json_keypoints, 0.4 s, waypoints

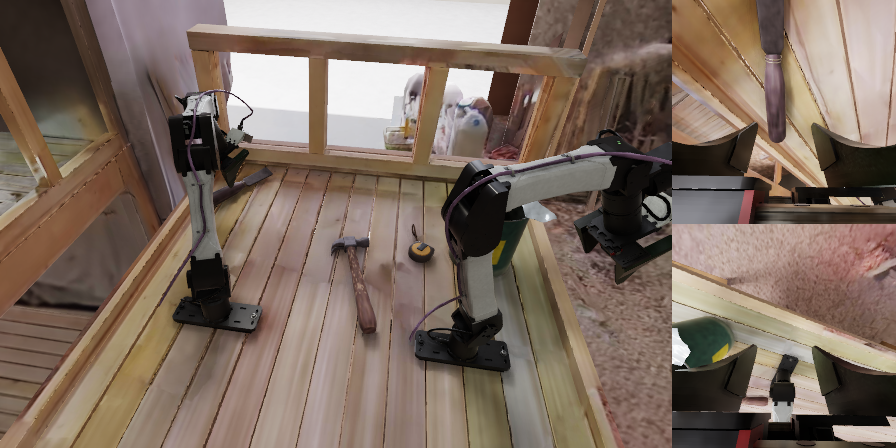R 89 -523 217, 16 -44 -88, -94 -35 0, 86. L 435 424 97, 21 -17 -96, -51 -86 4, 87. Camera -584 -94 781, 77 12 -62, 16 -99 0
{"right": {"points": [70.3, -470.3, 323.5, 139.4, -504.4, 217.3, 39.6, -541.1, 217.4]}, "left": {"points": [409.8, 443.6, 212.9, 408.5, 377.6, 99.4, 462.4, 469.4, 95.4]}}

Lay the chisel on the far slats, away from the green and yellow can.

{"right": {"points": [70.2, -470.1, 323.5, 139.7, -504.4, 217.3, 39.3, -541.3, 217.5]}, "left": {"points": [399.4, 439.5, 239.5, 400.8, 375.6, 124.7, 455.0, 467.8, 123.9]}}
